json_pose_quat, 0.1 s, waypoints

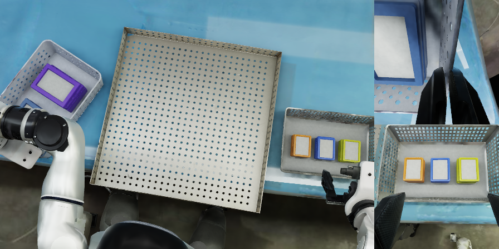R 270 -340 139, 61 12 -78, 16 -99 -3, 85. L 168 392 64, 8 20 -98, -95 32 -1, 4. Camera 135 -35 966, 19 5 -98, 25 -97 0
{"right": {"position": [0.270, -0.340, 0.139], "rotation": [0.040, -0.941, -0.072, -0.329], "gripper": 0.085}, "left": {"position": [0.168, 0.392, 0.064], "rotation": [0.089, -0.581, 0.807, 0.059], "gripper": 0.004}}

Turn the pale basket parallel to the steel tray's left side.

{"right": {"position": [0.269, -0.341, 0.139], "rotation": [0.038, -0.940, -0.077, -0.329]}, "left": {"position": [0.159, 0.359, 0.063], "rotation": [0.078, -0.659, 0.745, 0.067], "gripper": 0.000}}
